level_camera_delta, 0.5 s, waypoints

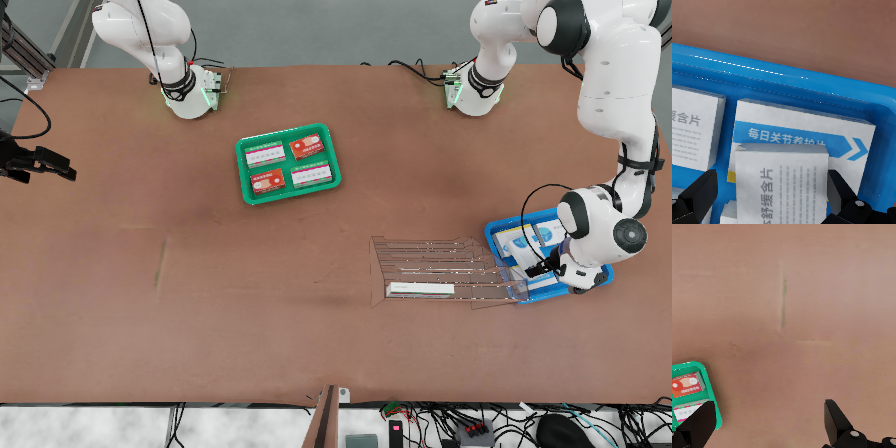R -581 600 315, 1 100 8, -100 1 -4, 89. L 601 1002 218, 3 100 3, -91 4 -42, 89. Camera 1052, -1 94 34, 100 1 0

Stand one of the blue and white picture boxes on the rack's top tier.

L499509485497502503499
